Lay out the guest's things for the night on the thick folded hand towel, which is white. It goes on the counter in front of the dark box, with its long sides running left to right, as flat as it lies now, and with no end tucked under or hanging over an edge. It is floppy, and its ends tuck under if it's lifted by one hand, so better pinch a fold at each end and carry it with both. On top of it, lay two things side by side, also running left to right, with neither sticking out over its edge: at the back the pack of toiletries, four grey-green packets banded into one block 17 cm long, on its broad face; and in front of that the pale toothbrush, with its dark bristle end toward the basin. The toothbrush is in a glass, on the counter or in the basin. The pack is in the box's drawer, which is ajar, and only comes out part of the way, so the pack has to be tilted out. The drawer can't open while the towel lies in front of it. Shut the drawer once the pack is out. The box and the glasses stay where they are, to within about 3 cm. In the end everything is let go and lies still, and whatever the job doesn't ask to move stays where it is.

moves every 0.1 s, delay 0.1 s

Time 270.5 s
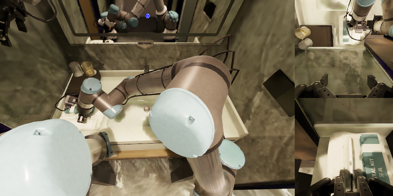C553 R407666339453588498497500600024 L390559356463593499504500400088

R525444512
R536438517
R544435521
R553439522500500500540
R559443523500500500540
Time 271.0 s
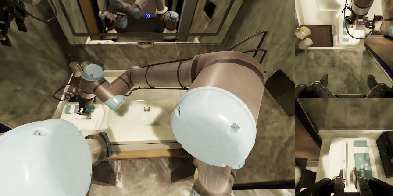C553 R414650342453588498497500600024 L390559356463593499504500400088

R564447523500500500540
R567450523500500500540
R568451523500500500540
R568452523500500500539
R552464517500500500524
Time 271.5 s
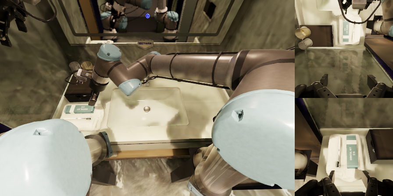C553 R433633349453588498497500600064 L390559356463593499504500400088

R536476511500500500523
R521487506500500500519
R511494503500500500507
R504498501
hold
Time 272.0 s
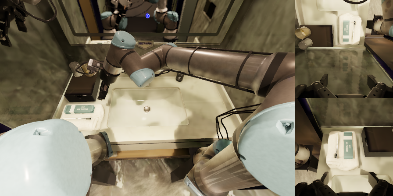C553 R444625353453588499496500600087 L390559356463593499504500400088

R497502499
R496503499
R496503499
R496503499
R497502500
